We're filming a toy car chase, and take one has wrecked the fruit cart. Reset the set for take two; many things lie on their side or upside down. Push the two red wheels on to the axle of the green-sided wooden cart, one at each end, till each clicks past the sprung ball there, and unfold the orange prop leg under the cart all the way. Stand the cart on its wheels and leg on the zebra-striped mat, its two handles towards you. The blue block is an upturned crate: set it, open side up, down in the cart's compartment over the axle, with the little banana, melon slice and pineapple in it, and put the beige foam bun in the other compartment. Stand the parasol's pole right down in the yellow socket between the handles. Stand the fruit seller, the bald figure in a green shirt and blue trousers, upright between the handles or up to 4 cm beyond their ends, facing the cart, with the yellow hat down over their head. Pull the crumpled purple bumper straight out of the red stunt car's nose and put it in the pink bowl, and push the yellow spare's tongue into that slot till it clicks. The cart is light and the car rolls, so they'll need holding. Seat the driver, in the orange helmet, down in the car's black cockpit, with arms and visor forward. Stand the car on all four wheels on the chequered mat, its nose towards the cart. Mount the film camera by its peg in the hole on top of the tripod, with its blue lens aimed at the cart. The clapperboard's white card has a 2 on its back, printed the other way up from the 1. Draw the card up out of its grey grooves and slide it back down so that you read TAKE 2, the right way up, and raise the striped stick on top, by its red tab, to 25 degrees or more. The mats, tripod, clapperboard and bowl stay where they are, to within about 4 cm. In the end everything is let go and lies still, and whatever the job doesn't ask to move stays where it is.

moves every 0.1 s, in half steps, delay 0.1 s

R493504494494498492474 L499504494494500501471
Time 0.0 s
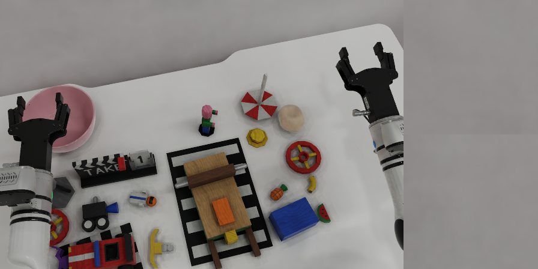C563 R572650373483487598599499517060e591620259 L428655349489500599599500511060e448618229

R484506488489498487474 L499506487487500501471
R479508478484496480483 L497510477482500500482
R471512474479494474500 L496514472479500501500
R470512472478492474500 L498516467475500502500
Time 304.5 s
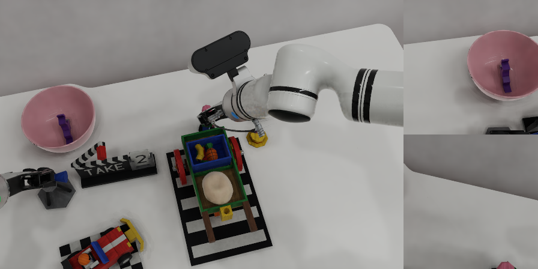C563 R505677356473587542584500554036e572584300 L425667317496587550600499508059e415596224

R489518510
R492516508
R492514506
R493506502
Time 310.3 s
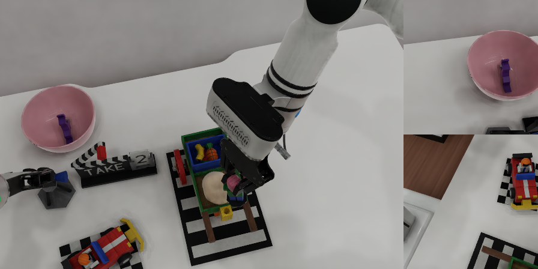C563 R512651304474592470432505573019e580571305 L425667317496587550600499508059e415596224

R504500460493466513490
R502502459493466513490
R502530467495474511490
R499556477496484507490
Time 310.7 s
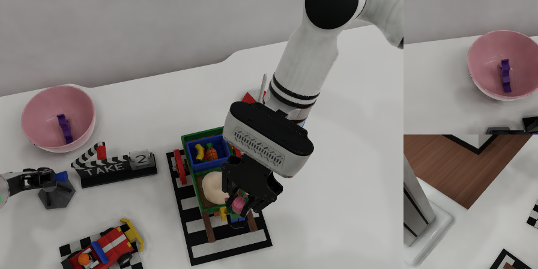C563 R513653297475588461417501556019e580575304 L425667317496587550600499508059e415596224

R501556486497490503490
R499550494
R498548500
R498544501
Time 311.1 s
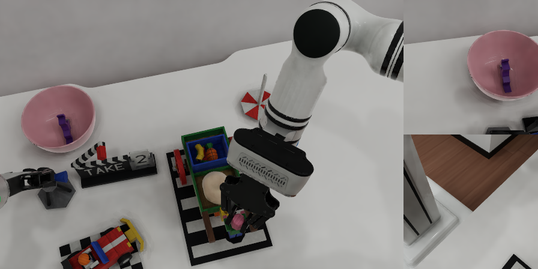C563 R513664294475587457414500551019e578581302 L425667317496587550600499508059e415596224

R498534501
R498524501
R498520501
R497518503
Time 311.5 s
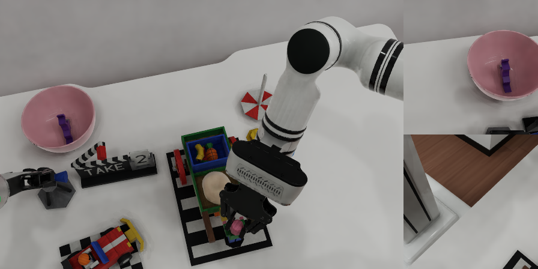C563 R513671294475587457414500551020e576585301 L425667317496587550600499508059e415596224

R499516504
R498514501
R498514501
R498514501
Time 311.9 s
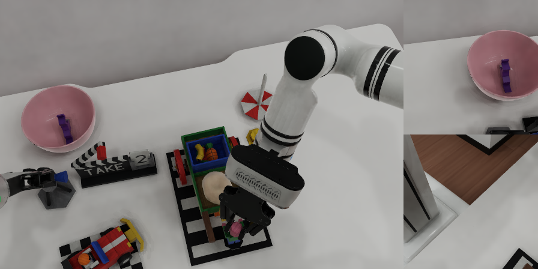C563 R513674294475587457414500551020e575586300 L425667317496587550600499508059e415596224

R499512504
R497506503
R497500503
hold
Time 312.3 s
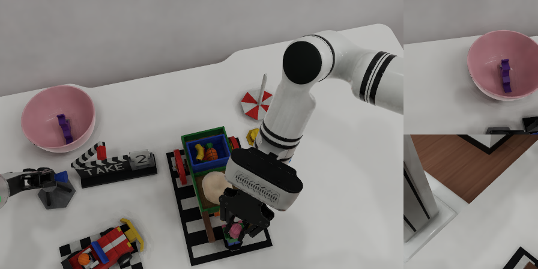C563 R514676294475587457414501551020e574587299 L425667317496587550600499508059e415596224

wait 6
R500506502500500502490
R497512503
R498512501
R496510499
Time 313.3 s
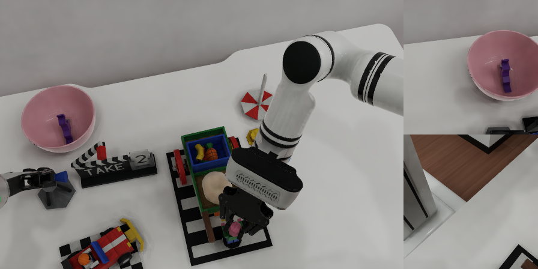C563 R513677295475587458414500551020e573588299 L425667317496587550600499508059e415596224

R497512497
R497512497
R500514498
R500516498
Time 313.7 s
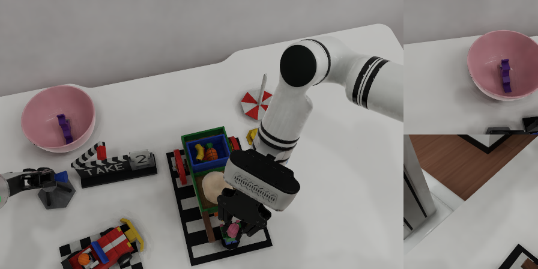C563 R513679295474587458414499551020e571589298 L425667317496587550600499508059e415596224

R500512498
R500512498
R500514498
R499514496
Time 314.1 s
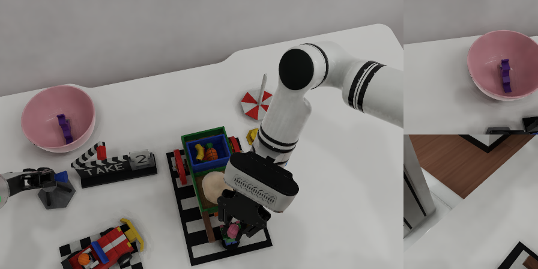C563 R513681296474587458414499551020e570590298 L425667317496587550600499508059e415596224

R499508498
hold
hold
hold
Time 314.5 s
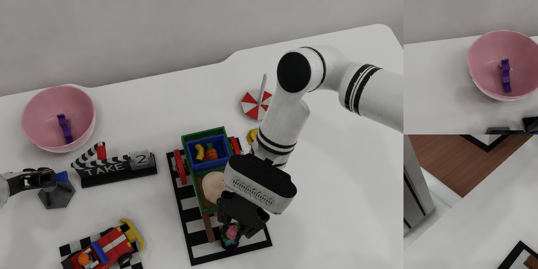C563 R513682296474587458414500551020e569590297 L425667317496587550600499508059e415596224

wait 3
R500500498500498502514
R500500498500498502513
R500500498500500500511
hold
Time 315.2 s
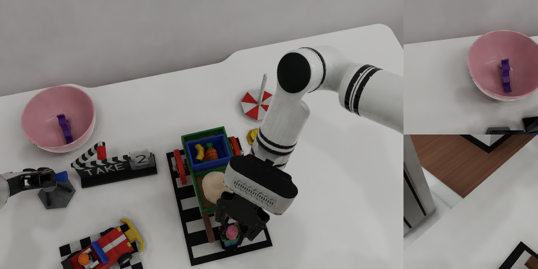C563 R513683295474587457414499550031e569590297 L425667317496587550600499508059e415596224

hold
R503502505
R503502503
hold
